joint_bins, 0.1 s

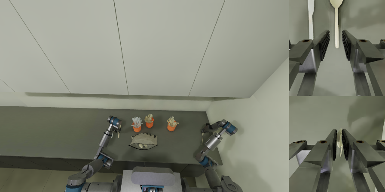R joints 144 -83 -54 -81 -18 115 -42, 539 -523 134, 26 0 -97, 2 -100 0, 10. L joints -119 -93 112 -94 -4 114 -29, 540 341 71, 17 3 -98, 10 -100 -2, 24. Camera -41 18 1283, 67 4 -74, 5 -100 -1

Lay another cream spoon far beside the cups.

129 128 128 133 128 124 129 14 128 128 128 128 128 128 128 72
